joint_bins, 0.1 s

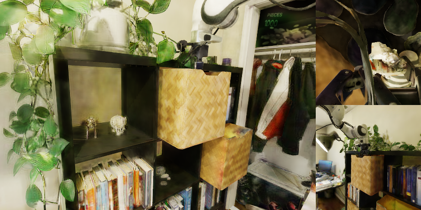R joints 9 -3 3 -112 -4 113 150, 550 101 623, 7 -5 -100, 69 -72 8, 52. Camera 78 695 646, 77 -61 -18, -61 -79 3

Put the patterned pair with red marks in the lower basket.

127 127 128 139 129 117 132 32
